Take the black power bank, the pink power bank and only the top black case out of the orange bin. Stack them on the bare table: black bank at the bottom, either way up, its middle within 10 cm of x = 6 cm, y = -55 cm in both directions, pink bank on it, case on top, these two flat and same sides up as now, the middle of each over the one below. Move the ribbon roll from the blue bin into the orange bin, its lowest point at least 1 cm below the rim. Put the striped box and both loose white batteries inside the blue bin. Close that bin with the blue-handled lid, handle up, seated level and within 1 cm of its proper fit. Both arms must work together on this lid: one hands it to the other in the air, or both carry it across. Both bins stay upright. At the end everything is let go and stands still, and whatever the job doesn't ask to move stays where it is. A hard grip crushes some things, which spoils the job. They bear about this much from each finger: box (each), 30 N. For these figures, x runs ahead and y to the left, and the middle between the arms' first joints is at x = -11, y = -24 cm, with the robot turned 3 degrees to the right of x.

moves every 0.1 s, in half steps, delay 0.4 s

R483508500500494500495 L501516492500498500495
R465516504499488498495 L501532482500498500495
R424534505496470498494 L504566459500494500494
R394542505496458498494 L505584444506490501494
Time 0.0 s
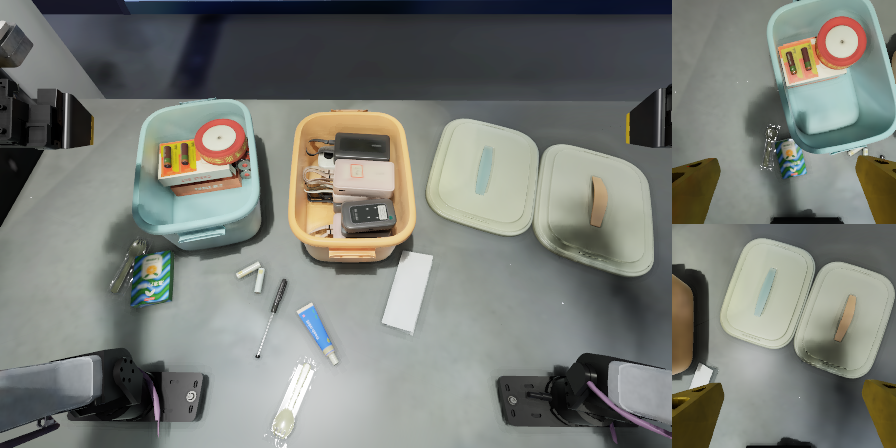C561 R602574320500587549600501499094 L410575323500589546600501499094

R368552504498440497494 L504604432508484501494
R358556507499428496494 L502612433511480502495
R351558512500416493494 L500618440512478503500
R346560515500406493494 L501622444512478503500
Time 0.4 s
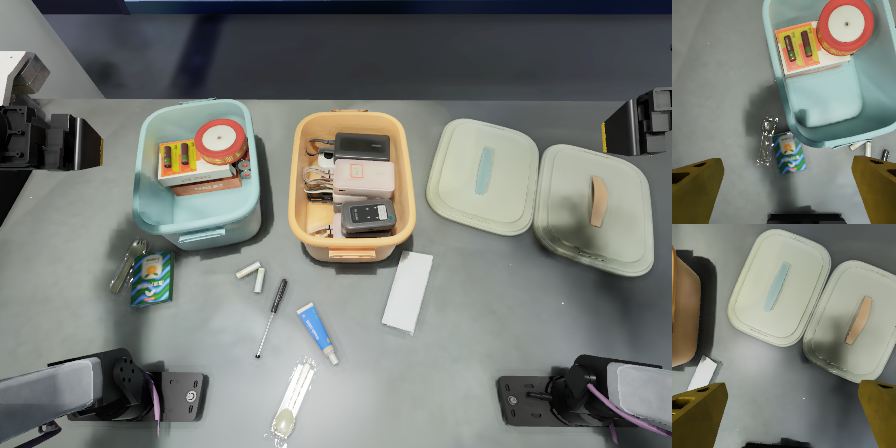C561 R597577321496588547600501506089 L411582320500590543600500499089

R340568520498400491494 L498624451514478502500
R339572516498396491494 L499626456514478502500
R337568513500394493495 L498614471511482502500
R337564513502394493500 L498600481511488502500
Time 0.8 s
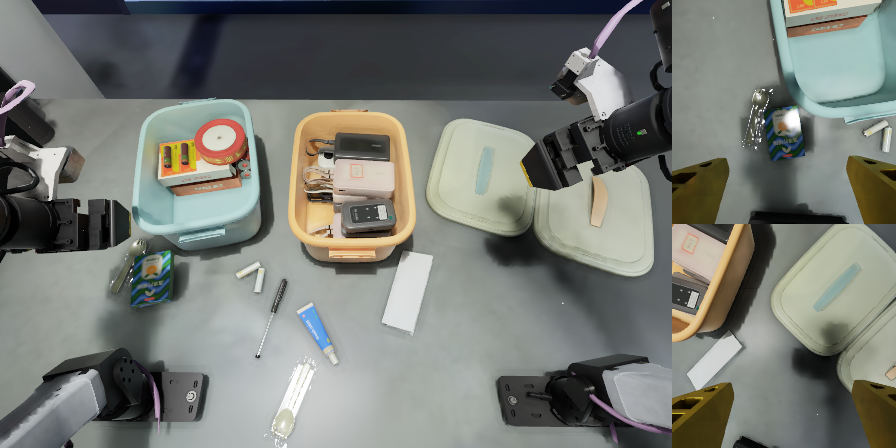C561 R571588322481591538588499547079 L413606303497591542600500508082

R334554515505398496500 L496566501510492503500
R332550513508402497500 L496540511511494502500
R352544509506418498500 L495512516511496502500
R374542505504432499500 L496500515510498503500
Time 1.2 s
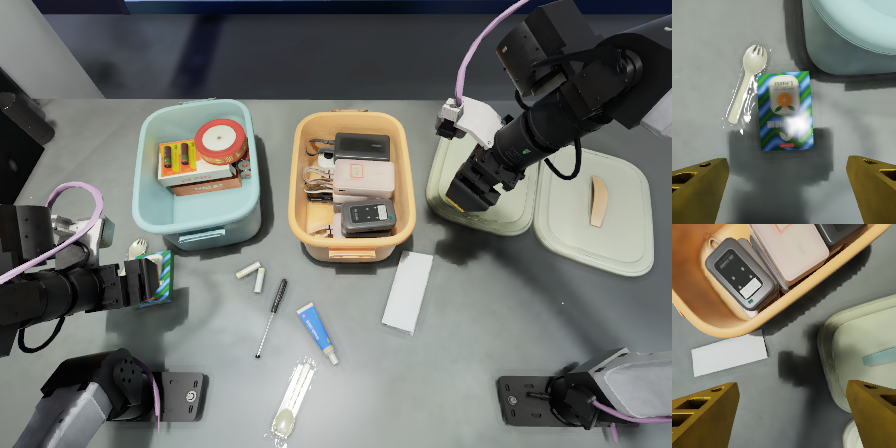C561 R549600324473594522558497582073 L414626293493589544599500516082

R417526500501452502500 L497496512507498502500
R446514495498468501500 L498496507
R474502492497482502500 L499498506
R486496491497488502500
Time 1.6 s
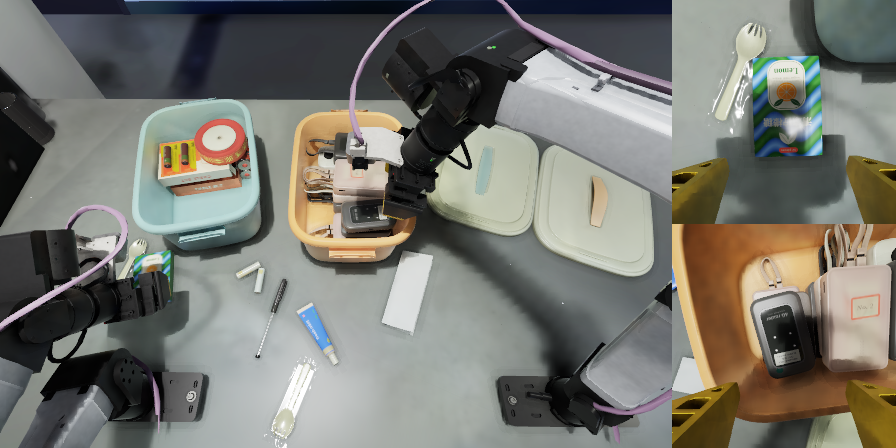C561 R520612327470595508508494600072 L413636292491589545598500519082

R493500488494492502500
R493500488494494502500
R493500488493494500500
R495500486493494500500
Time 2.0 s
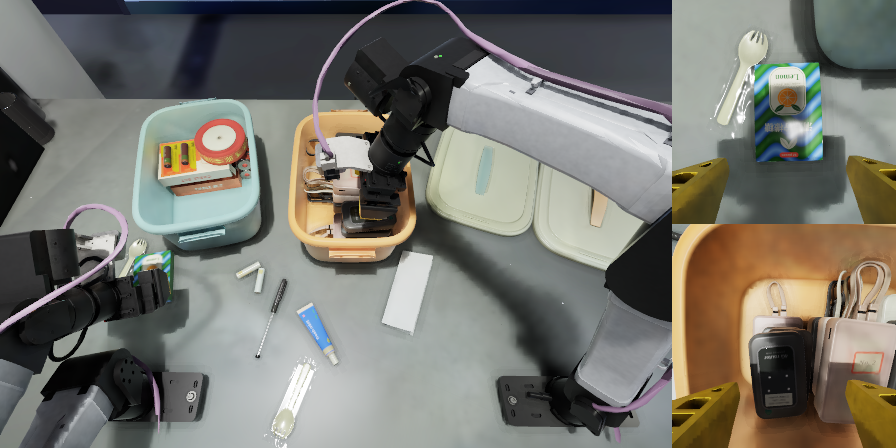C561 R511615329469595506493491599072 L413636293490588547598501519082

R496502488493496500500
R499504488494498499500
R500504493
hold
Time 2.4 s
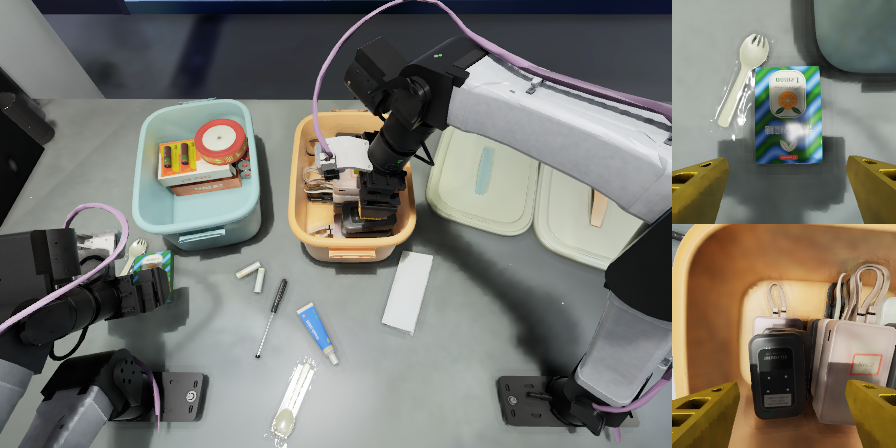C561 R511615329468595506492491599072 L413635294490587548598501520082

hold
hold
hold
hold
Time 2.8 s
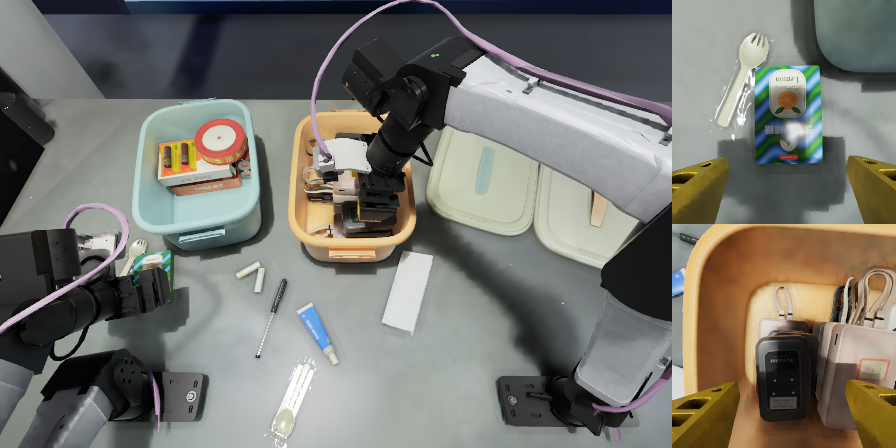C561 R510615327468595503490494599072 L413636293490587547598501520082

R502518499
R500536497
R501556494
R499562496
R497552502
R495540506506502505500
R496532508506502505500
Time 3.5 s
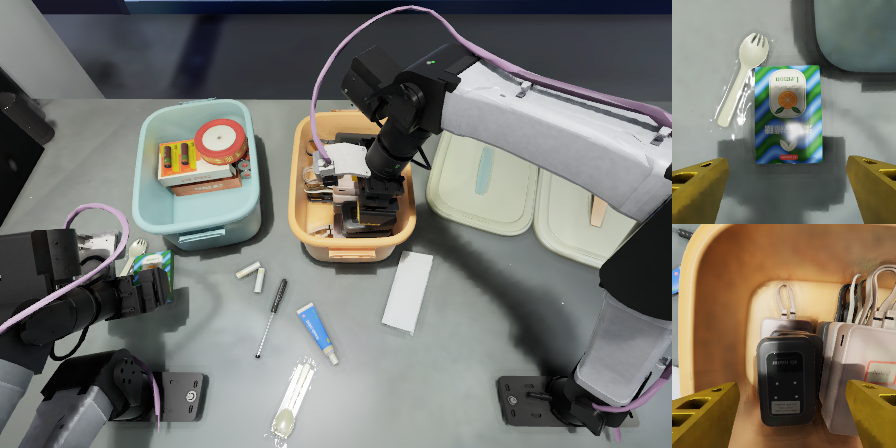C561 R511619326469595502490495599072 L413636293490587547598501520082

R498532504
R498520504
R500512503
R500514500500502500492
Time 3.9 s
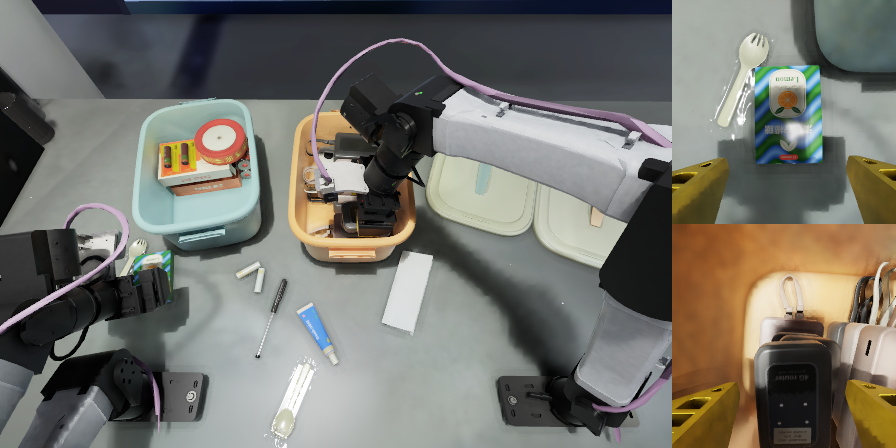C561 R511627326469595502489495599072 L413636293490587547598501520082

R503520498500502500492
R505520496499502498495
R505520494
R503514498
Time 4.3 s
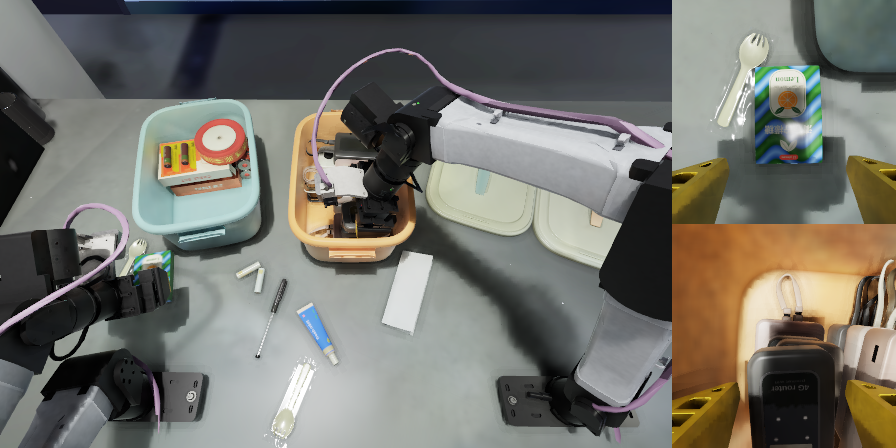C561 R510629326468595503490494599070 L413636293490587548598501520082

R503512498
R505514496499502498460
R505512496499502498460
R505512496499502498460
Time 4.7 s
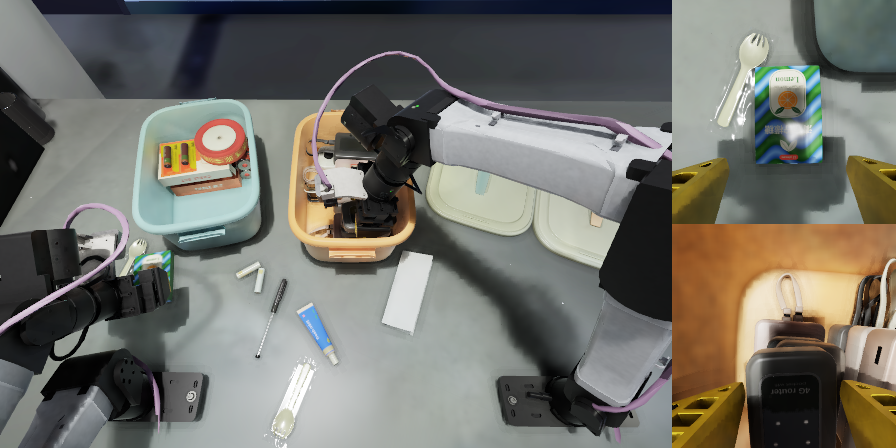C561 R510630326468595503490493599065 L413636293490587548598501520082

R505512496499502498460
R505512496499502498460
R505490496
R506468495
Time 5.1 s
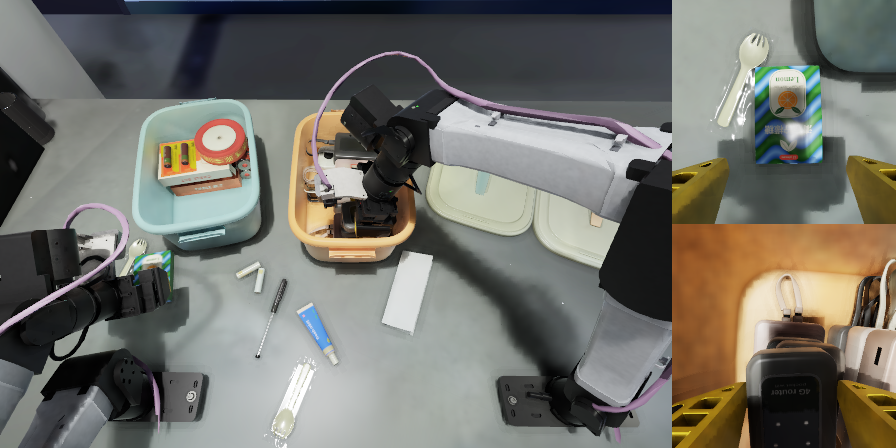C561 R510630326468595503490493599060 L413636293490587548598501520082

R505450496
R503432498
R500438503
R500456500
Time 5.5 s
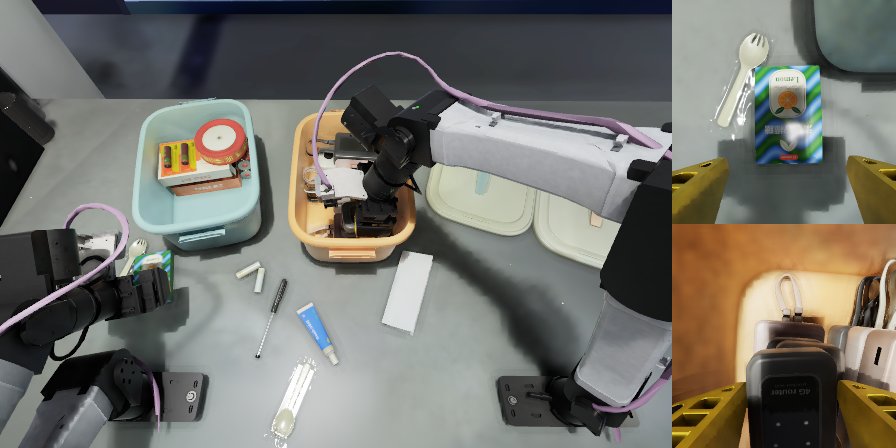C561 R510630326468595503490493599060 L413636293490587548598501520082

R505472496
R503474498
R501472502
R500472503
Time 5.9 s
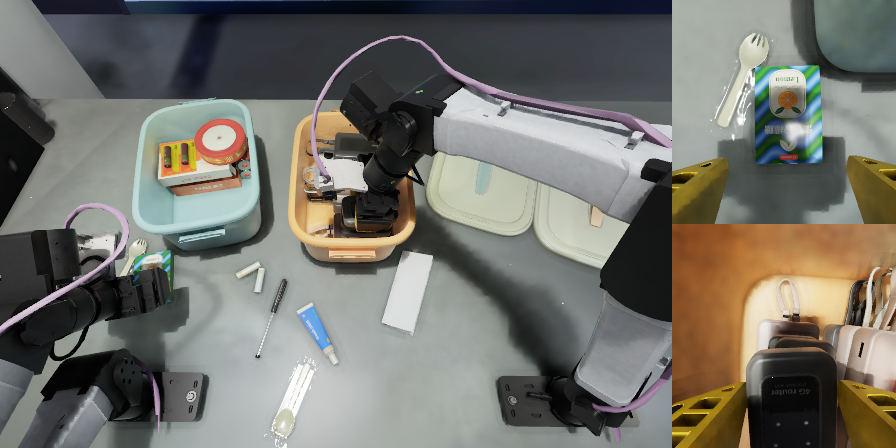C561 R510625327468595503490494599060 L413636293490587548598501520082

R498472504
R496474505505502504490
R498478504
R500484503
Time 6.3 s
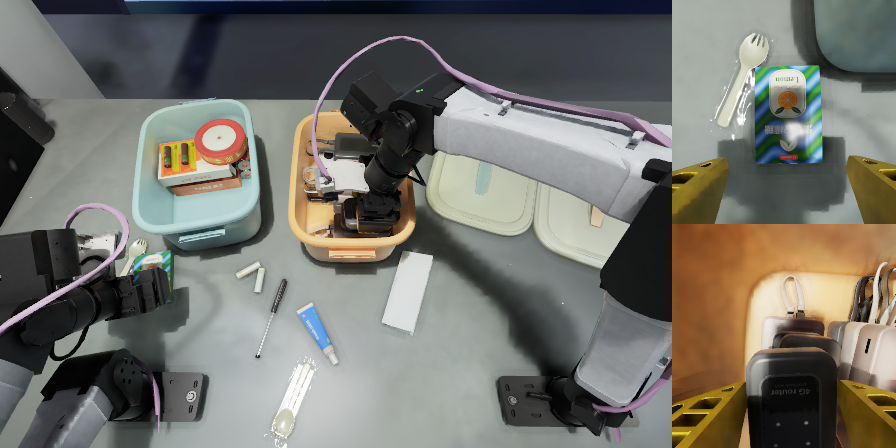C561 R511625325470595501490496599060 L413636293490587548598501520082

R501486502
R500492503
hold
hold
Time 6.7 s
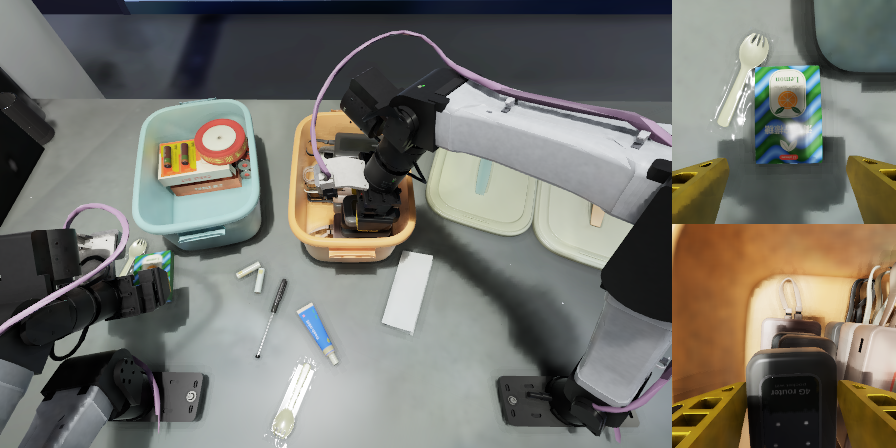C561 R511623326469595502491495599060 L413636293490587548598501520082

hold
hold
R501490514 L497520510
R502478526 L496538521
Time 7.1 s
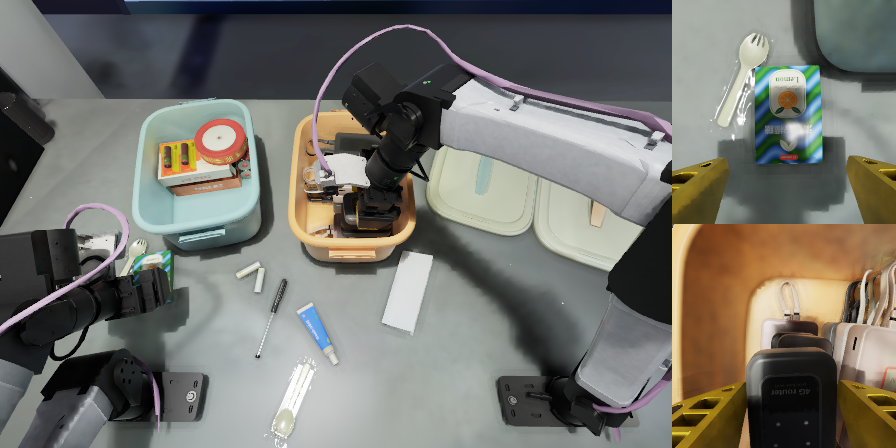C561 R511622326468595503491494599060 L413636293490587548598501520082

R503480563501510502490 L495560524
R507500592499520498490 L493568528
R517534610495528494490 L494552529510500500500
R520556610491532492490 L493536530514500502500
R518564577490522490490 L494508532514500502500
R512562549490512493490 L493496528512500503500
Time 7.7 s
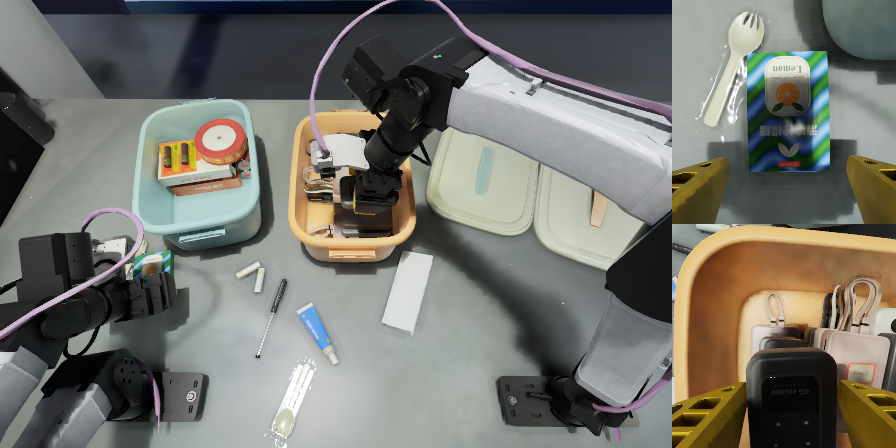C561 R509614329465593507492489599060 L413642293490589544598501520082

R510554520490506493490 L494494519508500501500
R508546507491502494490 L496496511
R506546505491502494490 L498498507503500500495
R506554505492502496490 L498500504501500502495
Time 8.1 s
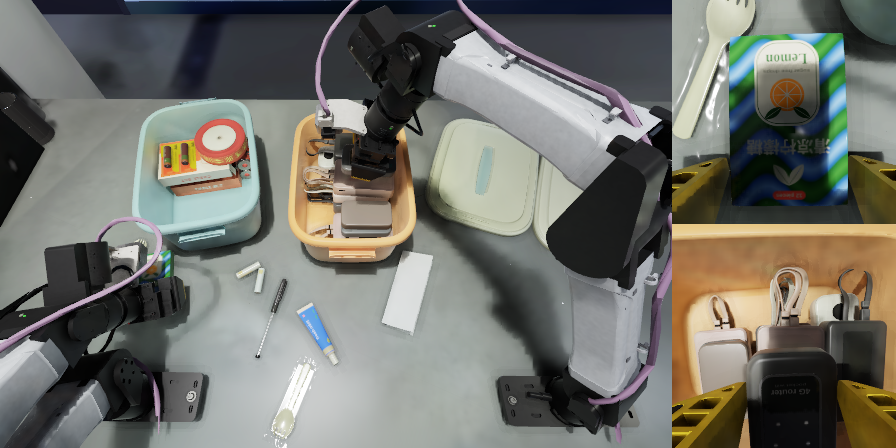C561 R510615348466593514506487599060 L413651295490589545598501520082

R506562505494502495490 L498500504501500502494
R506568505494502495490 L498500501500500500494
R506560505494502495490 L498500501500500500494
R504546509495502496490 L500500500500500500494
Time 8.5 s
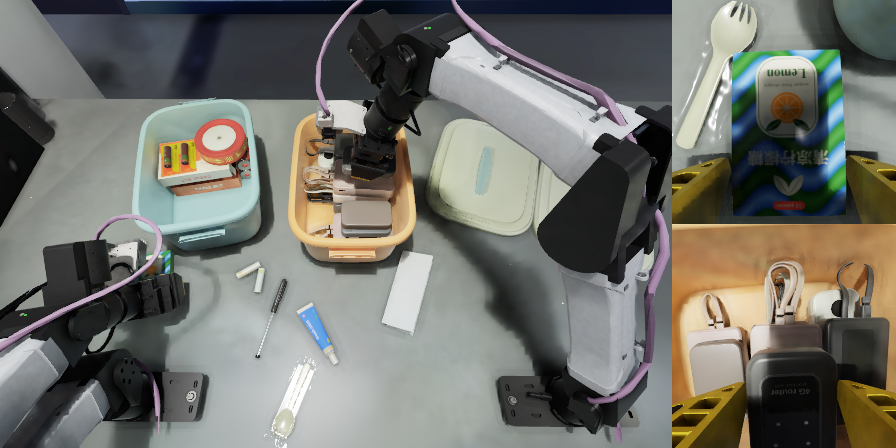C561 R510617349467594513507488599060 L413650297490588547598500520080

R504538509 L500500500500500500494
R505538506495502496490 L500500500500500500494
R505540506495502496490 L500500500500500500495
R505540506495502496490 L500500500500500500495
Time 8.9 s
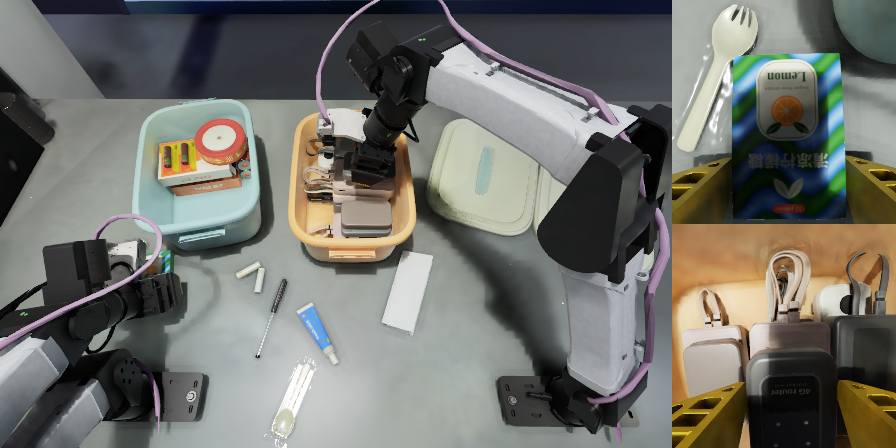C561 R511621348468594512507489599060 L412650297490587548598501520070

R506538505495502496490 L500500500500500500507
R507536502493502498490
R506522501
R501504502
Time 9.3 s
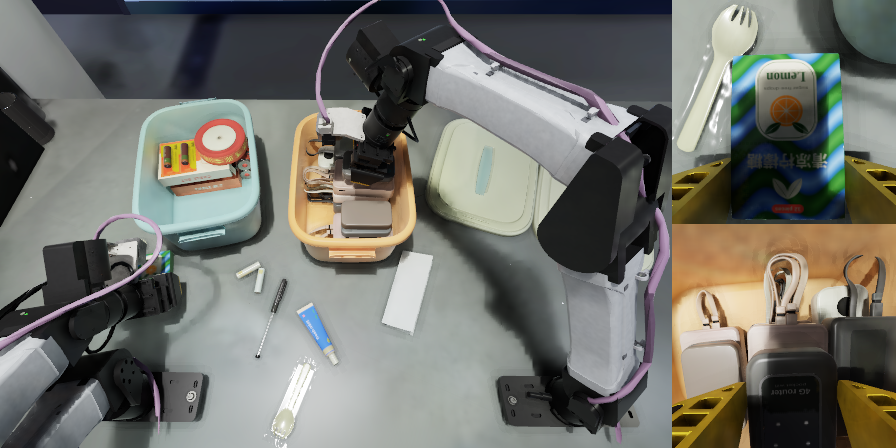C561 R510621349468594513507489599060 L412650297490587548598501520069

R500504500 L500478500
L499456498
L499440498
L500430500
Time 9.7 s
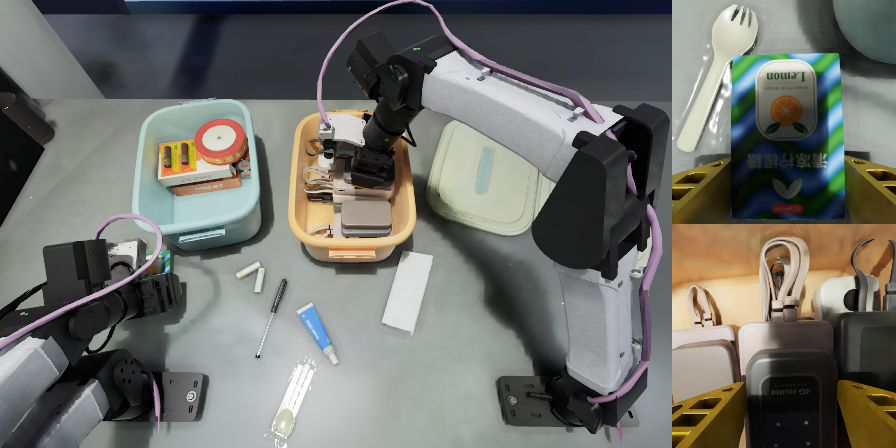C561 R511625349469594511508491599060 L412650297490587548598501520069

L502452496
R499504498 L503478490
R499504498 L503492488493500498500
R500504497 L502492493
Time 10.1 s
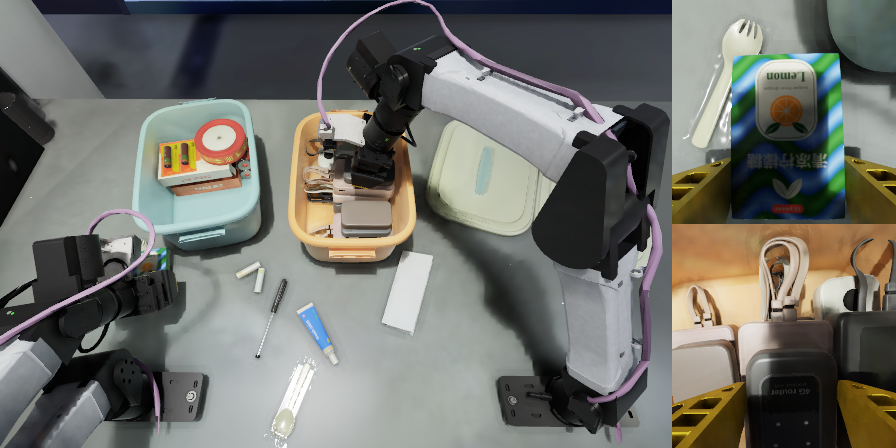C561 R511625350469594511508491599060 L412645298489587549598501520069

R499504498 L502488499
R499504498 L501486502
R500504497 L501488504
R500504497 L501490504
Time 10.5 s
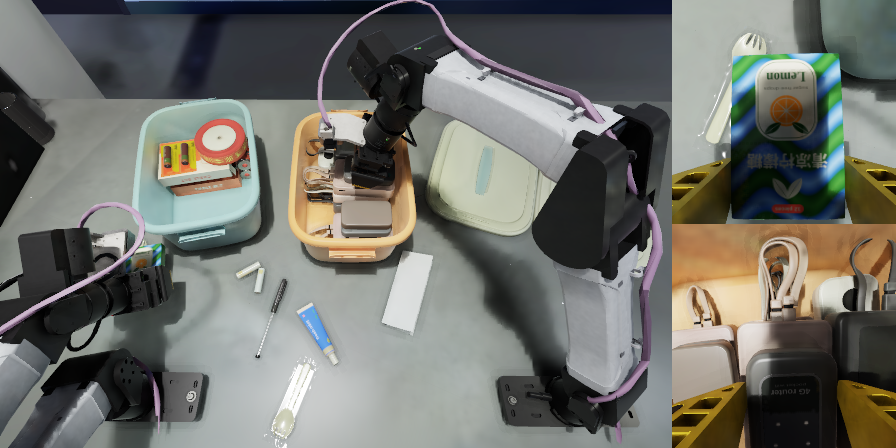C561 R511625350469594511508491599060 L412642297490587547598501520069

R500504497 L501496502
R500504497
hold
hold
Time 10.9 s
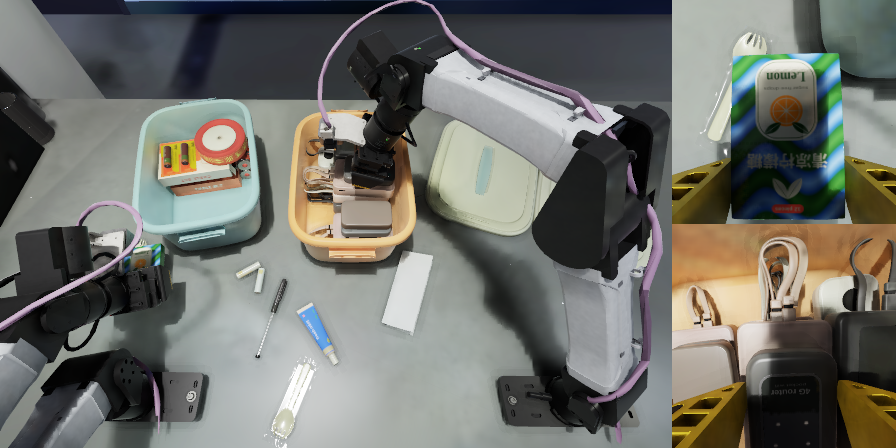C561 R511625350469594511508491599060 L412640297490588547598501520069

hold
R500502497500500497514 L502484493
R500502497500500497512 L505470486
R500502497500500497511 L513434468
R499494498 L518410451
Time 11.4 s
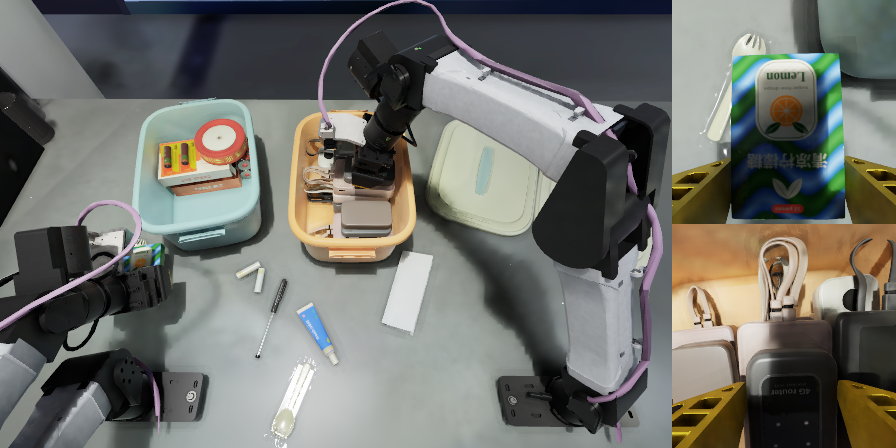C561 R511625350468594511508491599060 L413640297490588547598500520069

R498484501 L526384438494498499500
R500484503 L529376428487494500500
R487468500503500500512 L537386472480492497500
R473454498503500500512 L537398520476488498500
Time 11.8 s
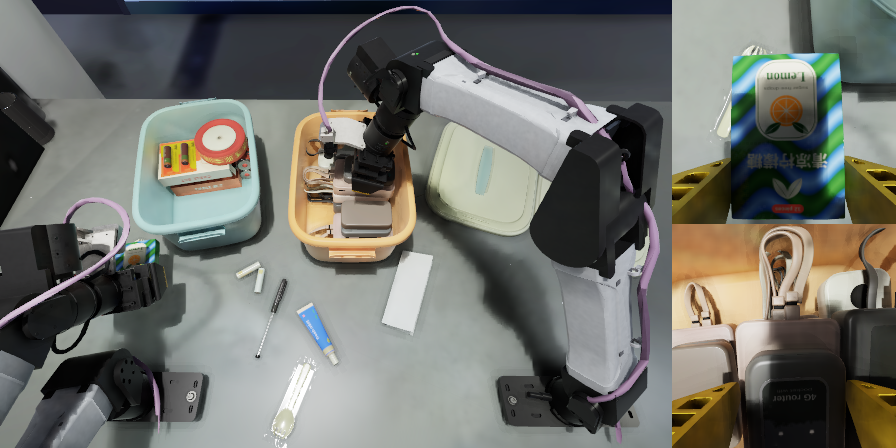C561 R511627349469595509508493599071 L414632296490585551598500519069

R432460489505488504507 L537436572464480499500
R400484473502476503500 L539456606463480500500
R406512465498474501500 L543470628467482500500
R428524467494478499500 L548478637472486499500
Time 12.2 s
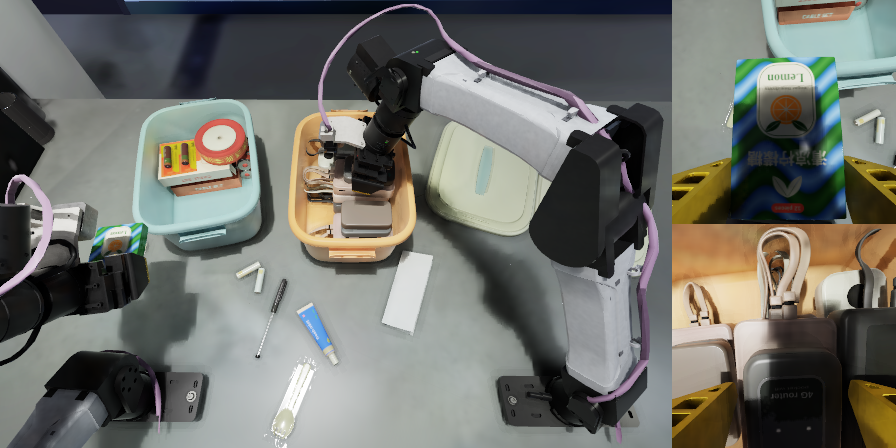C561 R511625350469595511508491599079 L421607292496584554599497511069

R469518476493488498500 L546524628473490498500
R493502490494494499500 L545566614472492496500
R501512494 L532620579473494498500
R499528496 L523648560480496497500
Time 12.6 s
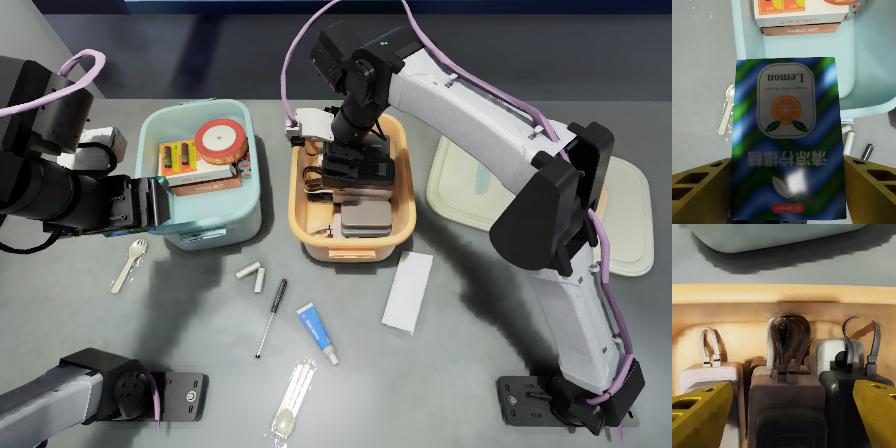C561 R495621348465593512498486599082 L429599311494593535599500517069

R499544496 L510650537493496498500
R497538500 L504648525
R490514507506498511500 L500628523
R486500511507498512500 L496612525506496498500
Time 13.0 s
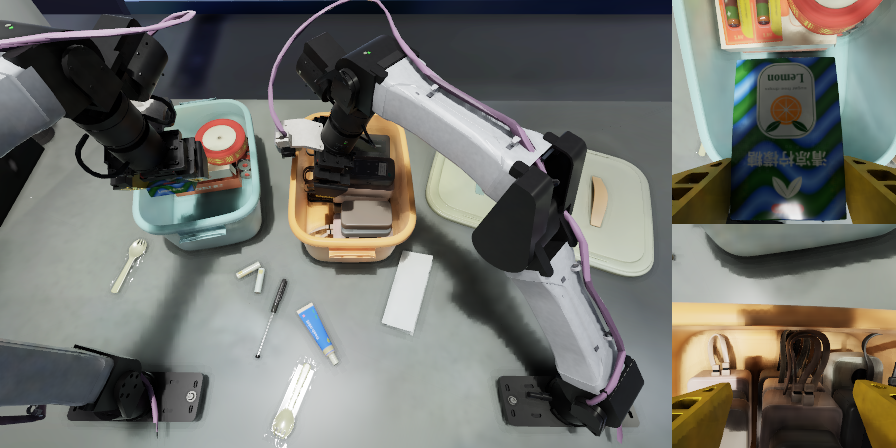C561 R493624346467594509495489599082 L435609329494598520598502519069

R492490506506498511500 L497580522506496498500
R500482503503500508500 L499556516
R502478489 L499534508
R504476475 L498526501
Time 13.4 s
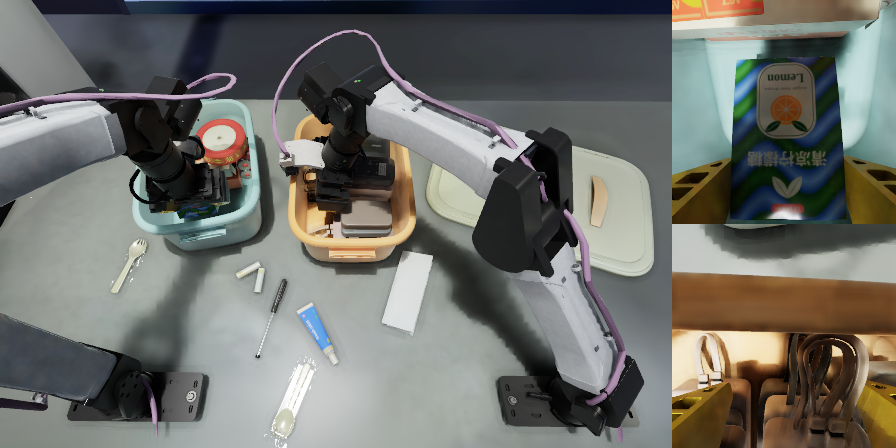C561 R493635346468595506494491599082 L436631332495599516598502519069

R504476465 L496534491
R502476459 L495542486492498503500
R500476457 L492550483491498504500
R499474456 L494552485491498504500
